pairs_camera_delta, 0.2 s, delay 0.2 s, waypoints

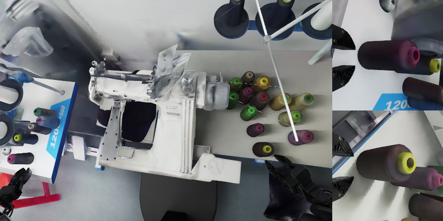R 469 222 929, -26 -38 89, 79 -61 -3, 36. L -757 327 1139, 7 -61 79, 98 -11 -17, 28. Camera 1051, -17 -20 -97

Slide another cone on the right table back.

R: position x=-2 y=+3 z=+2 rotation rx=+0.0 ry=+0.1 rz=-0.2 grip=-1 | L: position x=-5 y=-3 z=+0 rotation rx=+0.3 ry=-0.2 rz=-0.4 grip=-1
